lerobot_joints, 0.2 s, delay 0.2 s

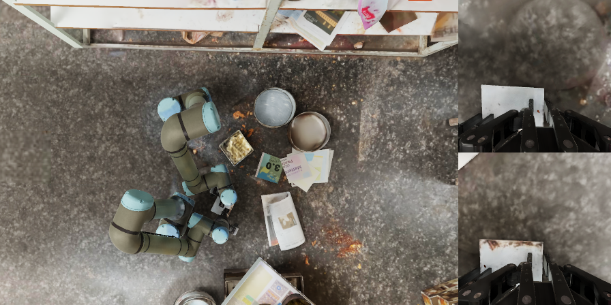R joints 66 -111 156 -136 -84 -179, 267 -242 15, 4 10 -99, -40 -91 -11, 23. L joints 20 -73 122 -144 -94 -46, 280 -130 16, -4 -10 -99, 39 91 -10, 22. Camera 243 150 1995, 3 -3 -100, 100 2 3
{"right_j1.pos": 66.4, "right_j2.pos": -111.2, "right_j3.pos": 156.4, "right_j4.pos": -135.7, "right_j5.pos": -83.7, "right_j6.pos": -179.4, "right_grip.pos": 26, "left_j1.pos": 20.1, "left_j2.pos": -72.9, "left_j3.pos": 121.8, "left_j4.pos": -144.3, "left_j5.pos": -94.3, "left_j6.pos": -46.1, "left_grip.pos": 25}

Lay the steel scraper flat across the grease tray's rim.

{"right_j1.pos": 66.5, "right_j2.pos": -111.1, "right_j3.pos": 156.4, "right_j4.pos": -135.8, "right_j5.pos": -83.7, "right_j6.pos": -179.4, "right_grip.pos": 25, "left_j1.pos": 19.7, "left_j2.pos": -72.6, "left_j3.pos": 121.5, "left_j4.pos": -144.3, "left_j5.pos": -94.3, "left_j6.pos": -46.5, "left_grip.pos": 25}
